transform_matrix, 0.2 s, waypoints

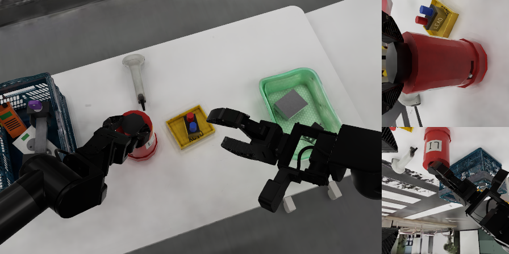R 415 -174 327, 66 65 -38, 30 25 92, 101. L 550 -14 164, 54 -47 -70, 66 76 -1, 58. Camera 129 -21 1166, 34 -12 -93, -34 -94 0
right matrix: -0.693 0.295 0.658 0.415 0.720 0.247 0.648 -0.174 0.029 0.923 -0.384 0.327; gripper: 0.101
left matrix: -0.532 0.656 0.536 0.550 0.456 0.755 -0.471 -0.014 -0.713 -0.006 -0.701 0.164; gripper: 0.058

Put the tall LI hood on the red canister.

right matrix: -0.694 0.296 0.657 0.415 0.720 0.248 0.648 -0.174 0.029 0.923 -0.385 0.327; gripper: 0.102
left matrix: -0.414 0.815 0.405 0.549 0.577 0.579 -0.576 -0.011 -0.704 -0.005 -0.711 0.160; gripper: 0.052
